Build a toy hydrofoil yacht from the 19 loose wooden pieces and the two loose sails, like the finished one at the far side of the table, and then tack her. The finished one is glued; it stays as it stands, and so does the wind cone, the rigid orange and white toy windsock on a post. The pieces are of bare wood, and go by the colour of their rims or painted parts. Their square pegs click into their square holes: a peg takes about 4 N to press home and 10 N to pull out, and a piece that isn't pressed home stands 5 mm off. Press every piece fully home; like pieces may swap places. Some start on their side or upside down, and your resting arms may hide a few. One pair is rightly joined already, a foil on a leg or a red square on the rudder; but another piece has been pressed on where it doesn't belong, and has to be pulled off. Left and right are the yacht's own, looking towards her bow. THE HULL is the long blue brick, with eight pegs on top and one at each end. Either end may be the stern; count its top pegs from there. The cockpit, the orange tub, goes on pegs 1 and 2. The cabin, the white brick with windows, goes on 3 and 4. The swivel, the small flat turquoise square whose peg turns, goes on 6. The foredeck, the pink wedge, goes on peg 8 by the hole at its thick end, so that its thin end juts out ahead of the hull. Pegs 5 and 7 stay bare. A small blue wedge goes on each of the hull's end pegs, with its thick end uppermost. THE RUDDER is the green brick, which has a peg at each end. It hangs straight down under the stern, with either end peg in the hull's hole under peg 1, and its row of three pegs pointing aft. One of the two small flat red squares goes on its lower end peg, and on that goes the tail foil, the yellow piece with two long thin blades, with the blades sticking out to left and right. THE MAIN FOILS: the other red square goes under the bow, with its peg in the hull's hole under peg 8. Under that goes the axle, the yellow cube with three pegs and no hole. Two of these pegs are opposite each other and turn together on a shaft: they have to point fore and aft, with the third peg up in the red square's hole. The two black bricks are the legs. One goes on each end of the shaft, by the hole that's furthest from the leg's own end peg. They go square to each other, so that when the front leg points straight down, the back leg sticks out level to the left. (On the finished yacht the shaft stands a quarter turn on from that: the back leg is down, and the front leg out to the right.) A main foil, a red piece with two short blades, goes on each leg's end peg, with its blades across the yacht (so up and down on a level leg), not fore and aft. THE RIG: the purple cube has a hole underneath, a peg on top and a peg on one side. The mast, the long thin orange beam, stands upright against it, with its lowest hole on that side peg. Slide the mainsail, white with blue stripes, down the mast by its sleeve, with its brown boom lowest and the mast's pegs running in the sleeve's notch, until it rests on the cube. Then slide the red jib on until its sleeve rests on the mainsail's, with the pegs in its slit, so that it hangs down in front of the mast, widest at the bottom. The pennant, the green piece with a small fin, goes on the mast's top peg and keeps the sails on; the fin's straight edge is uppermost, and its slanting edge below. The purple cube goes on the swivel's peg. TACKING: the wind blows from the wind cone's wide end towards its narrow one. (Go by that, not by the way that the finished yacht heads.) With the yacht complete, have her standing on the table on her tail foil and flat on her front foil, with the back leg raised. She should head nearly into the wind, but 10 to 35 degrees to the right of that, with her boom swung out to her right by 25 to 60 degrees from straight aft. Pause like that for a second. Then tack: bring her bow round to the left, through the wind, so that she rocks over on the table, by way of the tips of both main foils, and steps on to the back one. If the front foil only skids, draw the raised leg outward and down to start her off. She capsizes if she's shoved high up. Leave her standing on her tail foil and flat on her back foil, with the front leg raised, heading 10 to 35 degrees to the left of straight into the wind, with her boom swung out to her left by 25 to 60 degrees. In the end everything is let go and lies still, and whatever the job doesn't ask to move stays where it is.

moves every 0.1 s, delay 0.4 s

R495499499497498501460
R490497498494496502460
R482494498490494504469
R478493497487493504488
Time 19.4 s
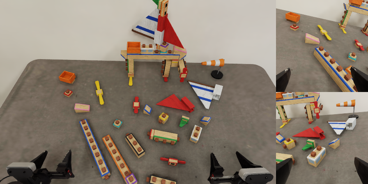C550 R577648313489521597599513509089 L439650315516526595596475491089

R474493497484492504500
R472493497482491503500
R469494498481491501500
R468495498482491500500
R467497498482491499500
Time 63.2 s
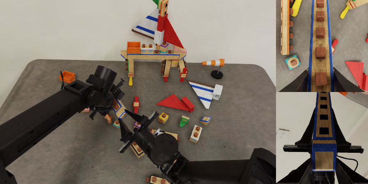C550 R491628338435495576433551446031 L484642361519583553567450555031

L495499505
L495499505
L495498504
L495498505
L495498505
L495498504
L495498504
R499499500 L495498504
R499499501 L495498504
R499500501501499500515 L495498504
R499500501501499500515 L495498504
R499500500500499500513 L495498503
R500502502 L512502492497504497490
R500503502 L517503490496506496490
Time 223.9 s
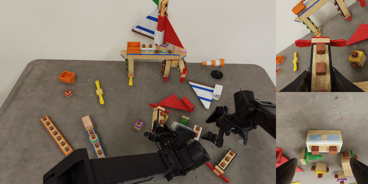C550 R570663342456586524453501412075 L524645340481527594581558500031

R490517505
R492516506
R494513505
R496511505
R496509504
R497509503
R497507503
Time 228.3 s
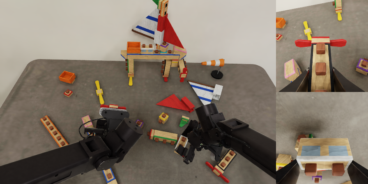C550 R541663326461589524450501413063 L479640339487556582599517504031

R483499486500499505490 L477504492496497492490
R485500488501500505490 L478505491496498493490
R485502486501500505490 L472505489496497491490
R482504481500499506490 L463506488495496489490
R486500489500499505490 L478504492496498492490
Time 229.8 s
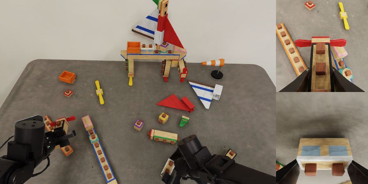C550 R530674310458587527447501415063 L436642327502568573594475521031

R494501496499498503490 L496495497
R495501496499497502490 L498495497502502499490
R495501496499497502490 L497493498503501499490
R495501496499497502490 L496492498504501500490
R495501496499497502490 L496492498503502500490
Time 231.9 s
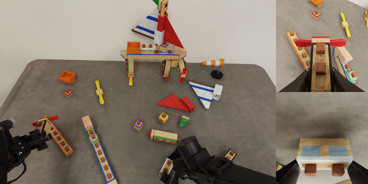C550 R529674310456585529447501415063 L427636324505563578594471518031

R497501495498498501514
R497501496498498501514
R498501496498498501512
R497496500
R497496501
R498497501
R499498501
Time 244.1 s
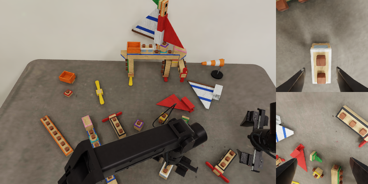C550 R587636321499588548473546415075 L533670309501600501585500447045

L499510500
L500507500500499500460
L500505499500499500460
L499503499500499500468
L499503500499499501470
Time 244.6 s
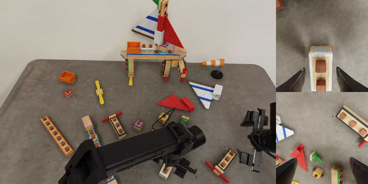C550 R587636321499588548473546415075 L533674309501600501585500447039

L499503500499499501470
L499503499499500501470
L499503499
L499503499
L499502499
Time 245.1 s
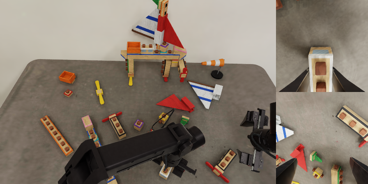C550 R587636321499588548473546415075 L533674309501600501585500447031

L499502499
L499502499
L499502500
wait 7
L500491499
L499480500
L488473507500493499490
L477467516502487499490
L468471521502483499490
L465476521502482499490
L473482515502486499490
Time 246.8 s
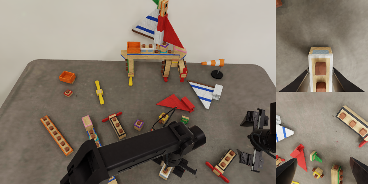C550 R587636321499588548473546415075 L530670309499600499587500450031

L474482514503486498490
L470482514503485498490
L476483512503487498490
L474485513503486498490
L469486511503484499490
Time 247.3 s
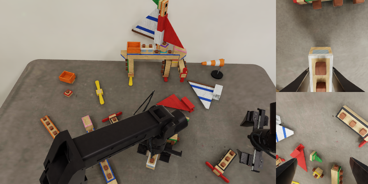C550 R587636321499588548473546415075 L517664315498600498596501471031

L475486509503487499490
L473487509504486499490
L467489506503484499490
L473488506504487499490
L472489506504486499490
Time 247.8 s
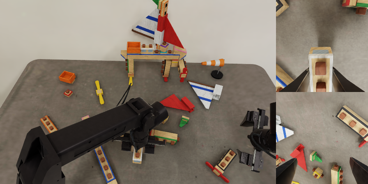C550 R587636321499588548473546415075 L503660319499600498600501494031

L469491504504484499490
L475491504503487499490
L476492503503487499490
L474493500504486499490
L480492501504489499490
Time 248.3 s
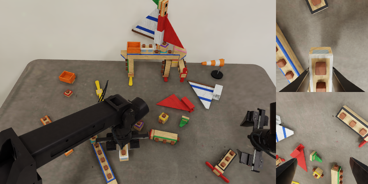C550 R587636321499588548473546415075 L489659319498600498599502516031

L483493502504491499490
L483495501504491499490
L483494500503492500490
L487495501503493500490
L489497501504494499490
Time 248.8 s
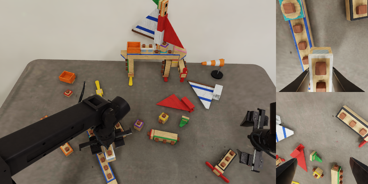C550 R587636321499588548473546415075 L478659318499600499594502535031

L489497502504494499490
L492495503504496499490
L496497504503498500490
L498499504503499500490
L498501504503499500490
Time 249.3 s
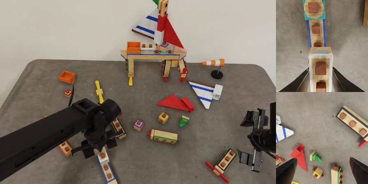C550 R587636321499588548473546415075 L472661317498600498590502544031

L498501504504499500490
L498498505504499499490
L499495505504499499490
L499495505503500500490
L499495504
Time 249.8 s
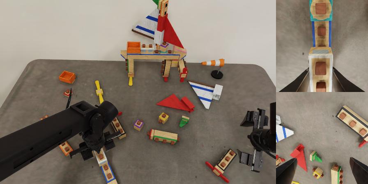C550 R587636321499588548473546415075 L472663317498600498589502546031

L499495504
L499495504
L498495503
L499496503
L500497502
hold
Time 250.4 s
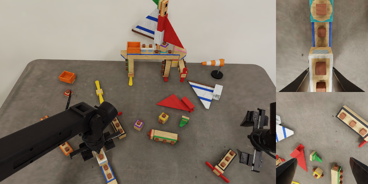C550 R587636321499588548473546415075 L471663317499600499589502546031

hold
hold
hold
L500500501
L500501501499499500490
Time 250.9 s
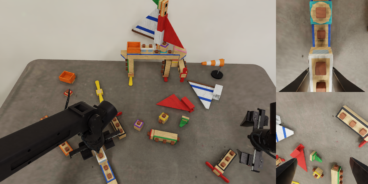C550 R587636321499588548473546415075 L471662318499600501589501546031

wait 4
L500502500
L500503499
L500504499
L501506499
L501506500
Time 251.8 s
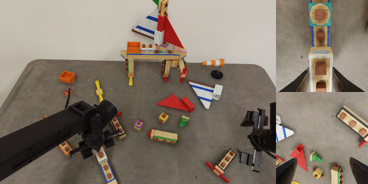C550 R587636321499588548473546415075 L471662318498600501588501547031

L501506500
L499509497
L498511495498500501490
L497510495499502503490
L496512493499503504490
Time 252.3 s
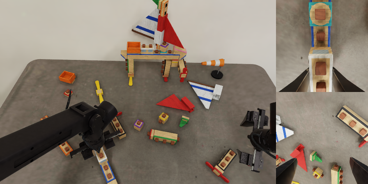C550 R587636321499588548473546415075 L471664318499600500588501547031

L495513494499503504490
L495513495499502503490
L496511495497502500490
L496510495496502498490
L497510494494503498490
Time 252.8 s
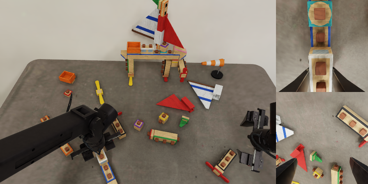C550 R587636321499588548473546415075 L471666318498600503589500546031

L497510494492502500490
L497510495493501503490
L497510495494499505490
L497509494496497506490
L496509494498496507490
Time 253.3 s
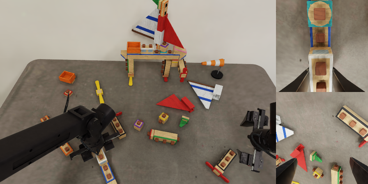C550 R587636321499588548473546415075 L471666318501600500589499546031

L495510495501496506490
L495510495502497504490
L496510494502497501490
L496510494501497499490
L497510494498499498490
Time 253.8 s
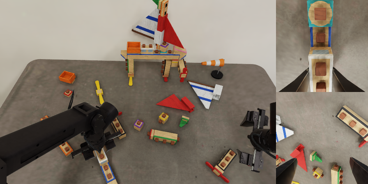C550 R587636321499588548473546415075 L471666318497600499588503547031

L497509494495501497490
L497509494493503498490
L497509494492504500490
L499502498496502502490
L501496501501499502490
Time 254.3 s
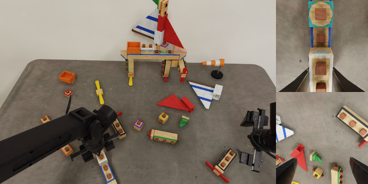C550 R587636321499588548473546415075 L471666318500600503588498547031

L500495500502499502490
L499494501
L499495502
L500496502
L499497502
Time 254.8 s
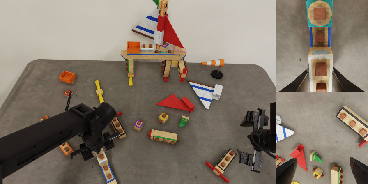C550 R587636321499588548473546415075 L471666318500600499588500547031

L499498502
L499498502
L499498502
L500498501
hold
hold
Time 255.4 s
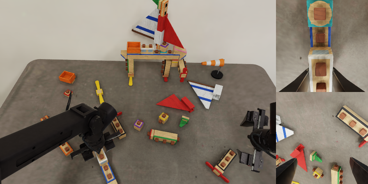C550 R587636321499588548473546415075 L471665318500600499588501547031

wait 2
L500502500
L500505501
L500504500500500500515
L500504499500500500515
L500503499500500500514
L500503498
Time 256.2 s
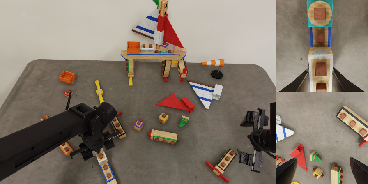C550 R587636321499588548473546415075 L471665318499600501588500547031

L500503497
L500503497
L500502498
L501490498
L501478497
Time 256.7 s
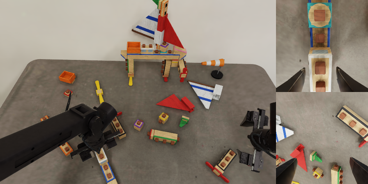C550 R587636321499588548473546415075 L471665319499600502588500547045

L500474508499502497500
L498477518500504496500
L495486528501506494532
L494490532503508494532
L496495523502506495519
